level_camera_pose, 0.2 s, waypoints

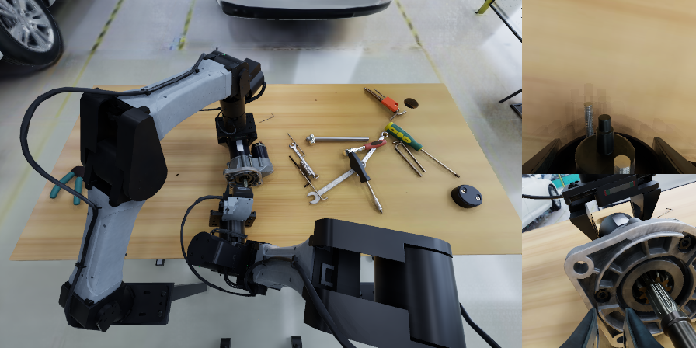R -71 492 197, -8 17 98, 97 25 4, 19. L -66 519 357, -1 100 0, 98 1 19, 59. Camera 547, 1 90 44, 100 -1 0
R482623299492517598597525504019 L484630339499600500598501519059

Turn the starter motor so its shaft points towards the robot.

R481621303495516599596529500018 L484630339499600500598501519018
